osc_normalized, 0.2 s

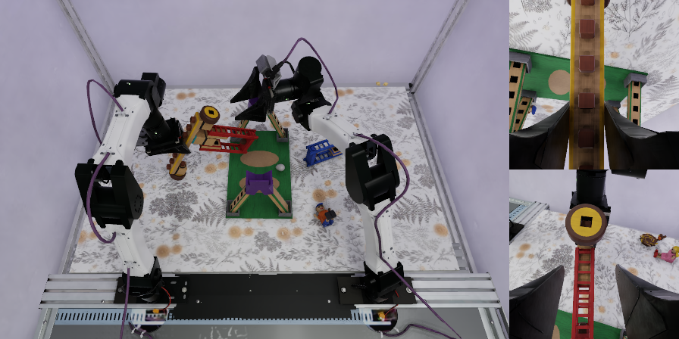R 410 69 285, -27 96 4, 96 27 9, 53. L 365 228 167, 3 -13 -99, 97 23 0, 31. Camera -169 11 944, 51 1 -86, 1 -100 -1

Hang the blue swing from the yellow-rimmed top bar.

[0.009, -0.083, 0.031, -0.038, 0.177, -0.131, -0.19, -0.003, -0.001, 0.000, 0.000, 0.000, 0.000, 1.00]
